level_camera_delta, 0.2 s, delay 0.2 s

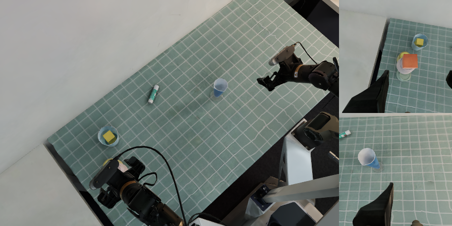R 364 963 449, -36 83 42, 76 0 65, 100. L -154 872 75, -44 82 36, 63 0 78, 98. Camera 1161, 0 96 29, 100 0 0

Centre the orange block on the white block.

R500500500500500500501 L529488476504500504503
